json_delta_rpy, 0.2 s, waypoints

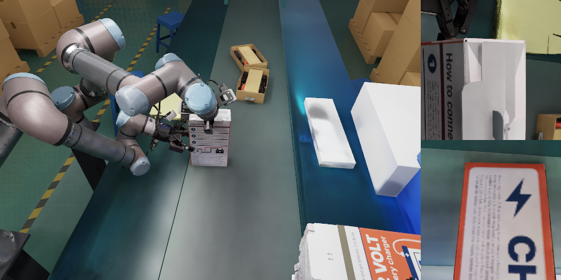R 606 211 113, 90 8 -43, -9 100 0, 69. L 686 190 298, 2 67 -74, -7 74 67, 87. Camera 789 -594 961, -10 70 -71, 99 14 0

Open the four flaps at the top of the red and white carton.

{"right": {"position": {"x": -0.1, "y": 0.0, "z": 0.1}, "grip": 0.33}, "left": {"position": {"x": 0.4, "y": 3.6, "z": -3.2}, "rotation": {"roll": -0.1, "pitch": 0.3, "yaw": 0.4}}}
